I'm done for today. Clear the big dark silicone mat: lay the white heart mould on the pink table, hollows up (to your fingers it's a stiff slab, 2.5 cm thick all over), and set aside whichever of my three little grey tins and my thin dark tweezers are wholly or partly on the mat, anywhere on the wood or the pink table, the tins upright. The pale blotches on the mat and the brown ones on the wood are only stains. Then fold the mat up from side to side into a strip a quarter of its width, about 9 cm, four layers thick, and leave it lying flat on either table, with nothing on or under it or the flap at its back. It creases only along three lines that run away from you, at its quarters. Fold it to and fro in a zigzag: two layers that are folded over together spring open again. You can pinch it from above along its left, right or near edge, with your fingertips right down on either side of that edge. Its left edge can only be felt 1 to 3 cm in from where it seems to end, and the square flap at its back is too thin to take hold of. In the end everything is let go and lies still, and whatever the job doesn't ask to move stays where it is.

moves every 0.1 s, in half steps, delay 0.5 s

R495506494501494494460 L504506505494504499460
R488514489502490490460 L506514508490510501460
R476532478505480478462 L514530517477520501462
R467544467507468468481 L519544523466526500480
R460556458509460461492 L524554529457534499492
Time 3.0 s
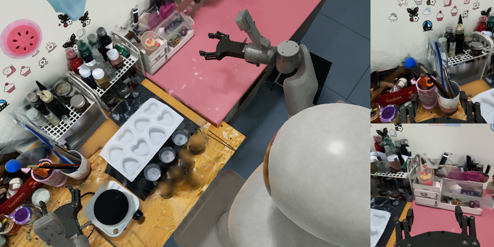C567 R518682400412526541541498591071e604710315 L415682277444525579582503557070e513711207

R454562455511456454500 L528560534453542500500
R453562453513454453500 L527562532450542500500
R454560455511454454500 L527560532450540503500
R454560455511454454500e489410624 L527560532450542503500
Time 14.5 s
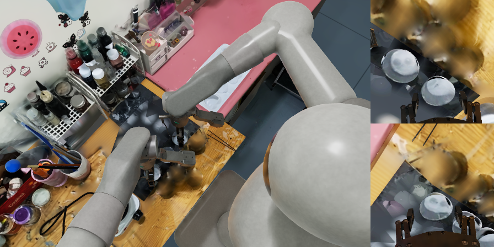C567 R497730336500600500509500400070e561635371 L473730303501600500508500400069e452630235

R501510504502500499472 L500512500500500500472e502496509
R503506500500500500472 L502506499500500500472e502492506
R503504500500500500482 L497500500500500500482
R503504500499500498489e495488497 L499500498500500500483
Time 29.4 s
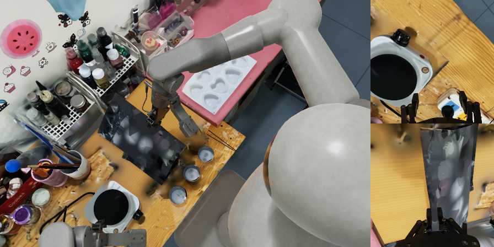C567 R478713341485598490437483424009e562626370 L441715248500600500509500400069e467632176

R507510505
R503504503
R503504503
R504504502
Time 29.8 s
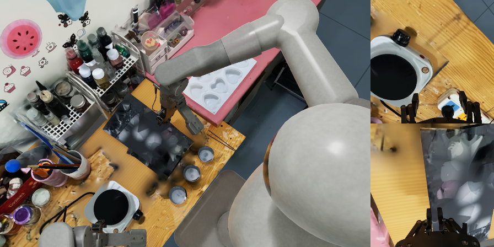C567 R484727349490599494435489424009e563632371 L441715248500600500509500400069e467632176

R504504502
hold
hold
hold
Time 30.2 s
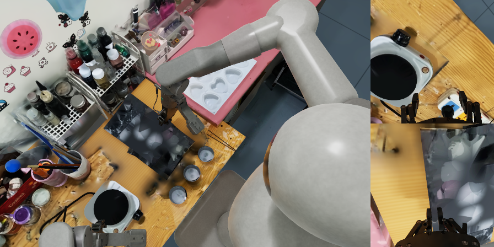C567 R485729350491599494435489425009e563632371 L441715248500600500509500400069e467632176

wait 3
R496488495
R492476491500498503492
R475446474499496508492
R465424459498494510492
R453430443495490512492
R446444433494488515492
R442474421489486515492
R437498415486486512492
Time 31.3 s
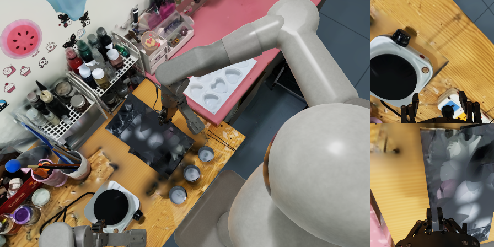C567 R485727349490599494435489425009e563631371 L441715248500600500509500400069e467632176

R446534425485488504492
R452552433484488503492e451562476
R469566453487492500492e465566480
R479568463490496498492
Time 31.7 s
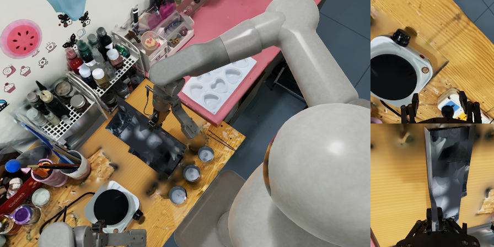C567 R476715337482598488442480421009e560628369 L441715248500600500509500400069e467632176

R491560479
R495554488
R501538494
R501522494
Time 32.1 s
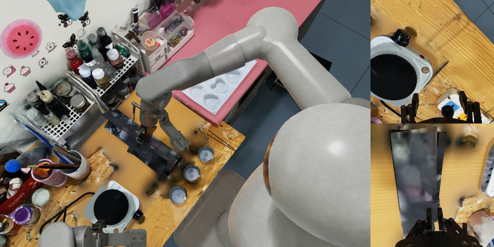C567 R466722324480595477450470418009e551636364 L441715248500600500509500400069e467632176

R500514497499500498521
R502510499499500498521
R499500498500500500517
hold
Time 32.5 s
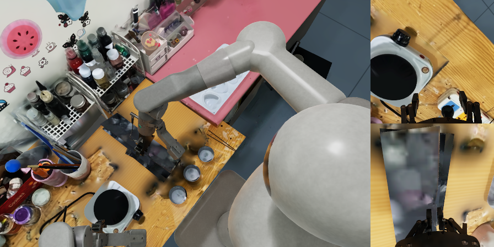C567 R463734320481595474451468419010e547644362 L441715248500600500509500400069e467632176

hold
hold
hold
R500490500
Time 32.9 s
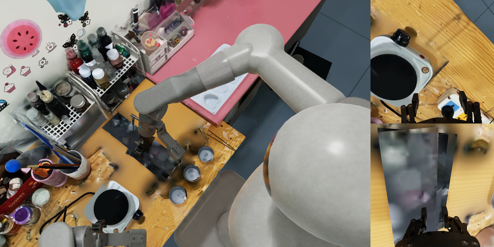C567 R464736320481595474451468419027e547645361 L441715248500600500509500400069e467632176

R503482503
R511458517
R517438527
R526424541
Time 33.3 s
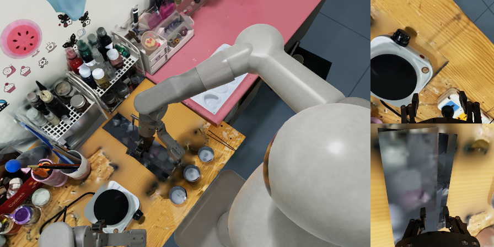C567 R464736320482595474451468419029e547645361 L441715248500600500509500400069e467632176

R537420550
R542422556
R542424556e567476533
R530444543e549488522
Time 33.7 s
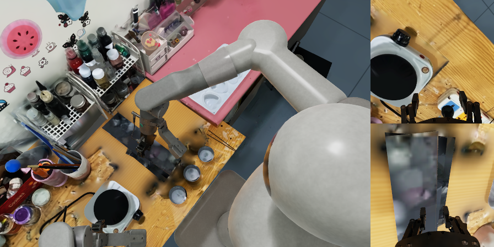C567 R466731322482595474451468419029e549642363 L441715248500600500509500400069e467632176

R515464524
R508484509
R501492504
hold
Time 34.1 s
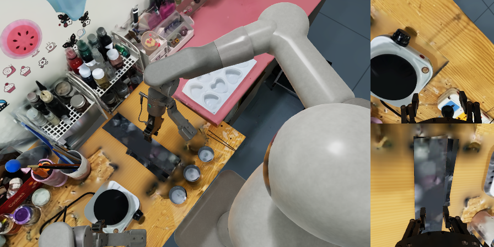C567 R474716332482595474451469419029e559634369 L441715248500600500509500400069e467632176

hold
hold
hold
hold
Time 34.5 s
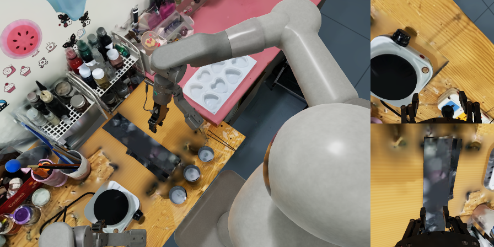C567 R477710336482595474451468419029e565632372 L441715248500600500509500400069e467632176

hold
hold
hold
hold
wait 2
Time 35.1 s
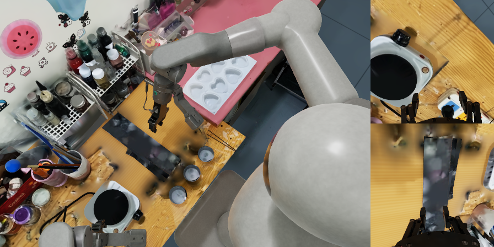C567 R477710336481595474451468419029e565632372 L441715248500600500509500400069e467632176

hold
hold
hold
hold
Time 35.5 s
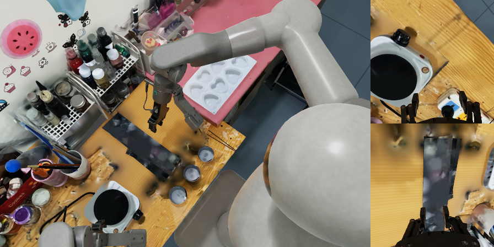C567 R477710336481595474451468419029e565632372 L441715248500600500509500400069e467632176

hold
hold
hold
hold
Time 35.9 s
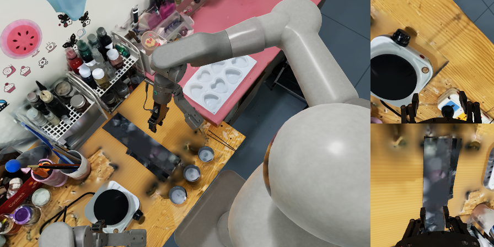C567 R477710336481595474451468419029e565632372 L441715248500600500509500400069e467632176

done
